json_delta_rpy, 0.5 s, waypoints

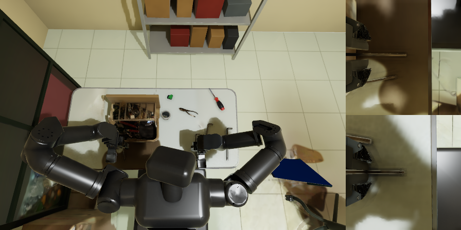R 227 -165 15, 1 0 -100, -1 100 0, 7. L 224 322 75, -9 -1 -100, -2 100 0, 17. Camera 70 6 1223, 32 -1 -95, 1 -100 1

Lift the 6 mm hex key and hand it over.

{"right": {"position": {"x": -0.7, "y": 1.3, "z": 28.5}, "rotation": {"roll": 0.2, "pitch": -0.2, "yaw": -0.1}, "grip": 0.00}, "left": {"position": {"x": 2.1, "y": -1.6, "z": 31.2}, "rotation": {"roll": -0.4, "pitch": 0.1, "yaw": -0.3}}}
